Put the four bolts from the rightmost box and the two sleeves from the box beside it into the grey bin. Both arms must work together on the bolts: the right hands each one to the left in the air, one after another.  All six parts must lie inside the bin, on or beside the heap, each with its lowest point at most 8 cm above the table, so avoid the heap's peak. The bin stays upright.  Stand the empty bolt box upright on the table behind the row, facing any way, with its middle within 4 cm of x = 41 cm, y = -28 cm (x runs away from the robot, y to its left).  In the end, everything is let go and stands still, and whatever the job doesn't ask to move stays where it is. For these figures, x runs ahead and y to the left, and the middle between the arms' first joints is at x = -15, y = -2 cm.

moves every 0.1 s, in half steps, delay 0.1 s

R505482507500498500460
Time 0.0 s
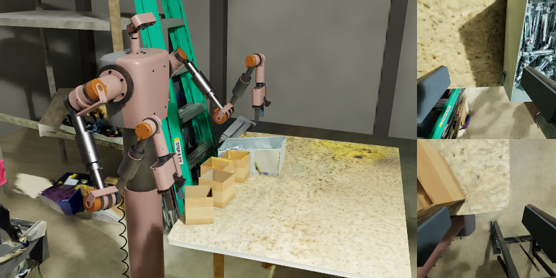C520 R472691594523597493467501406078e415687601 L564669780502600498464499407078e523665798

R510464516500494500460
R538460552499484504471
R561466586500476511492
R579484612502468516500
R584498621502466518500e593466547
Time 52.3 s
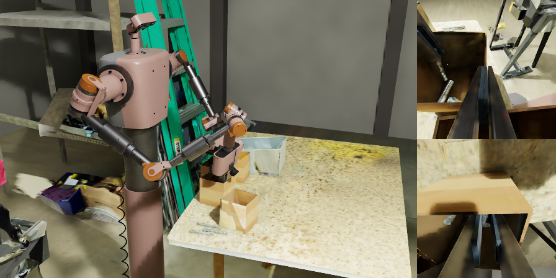C520 R513697645489598518446510416009e455666611 L502690665454556431415495553000e515673792

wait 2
R503502508500506500492
R508502516502514499492
R510500522502516499492
R513500525503518497492
R513500525503518497492
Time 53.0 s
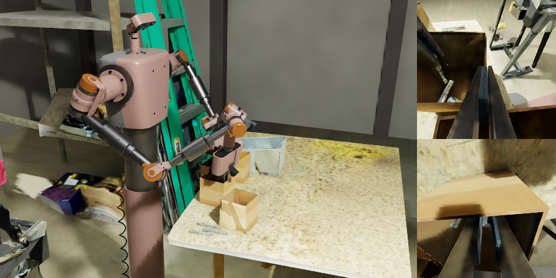C520 R515697648492598520437511423009e455667613 L502690665454556431415496553000e515673792

R511500526503518497492
R511500524504516499492
R513500523506512498492
R511500519506508498492
R509500518508506497492
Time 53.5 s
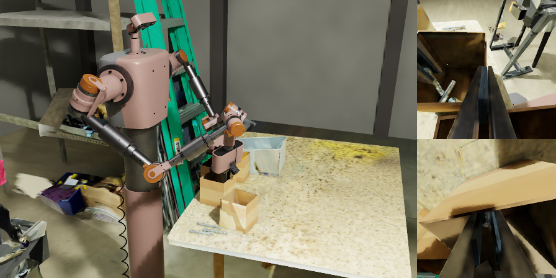C520 R518697653496597524428514432009e455669617 L502690665454556431415496553000e515673792

R508500516509504497492
R507500514509502497492
R507488508504502501492
R505478502499502504492
R506468498499500509492e529468492
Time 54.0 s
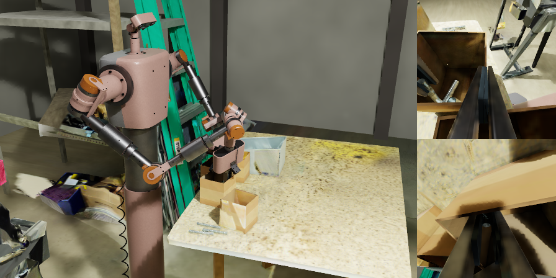C520 R520696656498596529426518435009e456668619 L502690665454556431415496553000e515673792

R507464495500500511492e535462490
R508454493501500515492
R508448493504500518492
R502448493505494513492
R494450489503488508492
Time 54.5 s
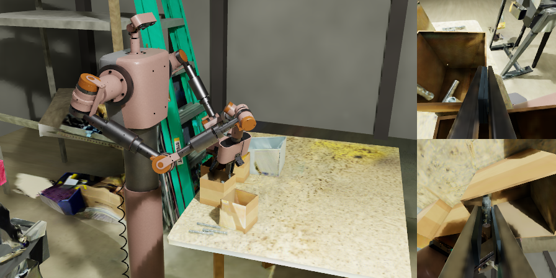C520 R521686655487594531425511435009e462660618 L502690665454556431415496553000e515673792

R467462486493470486492
R445472484485454465492
R432478482483448457492
R429480481484448457492
R446486485488460466492
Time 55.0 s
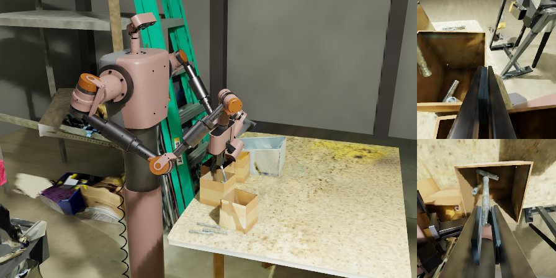C520 R509676652502598519460518410009e460661612 L502690665454556431415496553000e515673792

R464490489490474478492
R483496493494488489492
R495498498e496506506
Re499504509
hold
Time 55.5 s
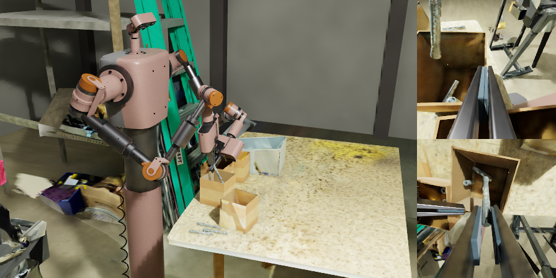C520 R504675650509599514472516405009e456665609 L502690665454556431415496553000e515673792

hold
hold
R511510500503508508492
R519518500505516515492
R539534501511534530492
R554548502513546542492
